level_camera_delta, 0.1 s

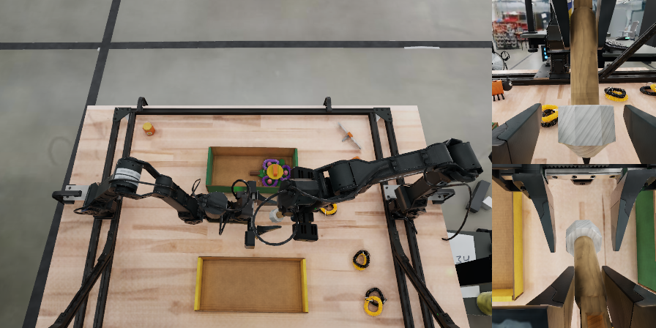R 109 873 253, -38 93 1, 2 0 100, 20. L 76 928 255, 100 3 -3, -3 0 -100, 61. Camera 1047, -1 91 41, 100 1 0

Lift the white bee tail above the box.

R500500500500500500480 L500500500500500500486
